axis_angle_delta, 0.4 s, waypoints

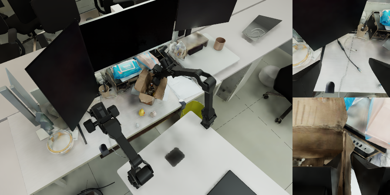R 505 -237 125, 70 21 -68, 42 -90 15, 15. L 352 298 300, 75 -3 -66, -2 -100 2, 85. Camera -224 422 1230, 45 -36 -82, -62 -78 0

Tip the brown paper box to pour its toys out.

right position: 0.0 0.0 0.0; rotation: 0.66 -0.50 -0.56 0.1; gripper: 0.5
left position: 0.0 0.0 0.0
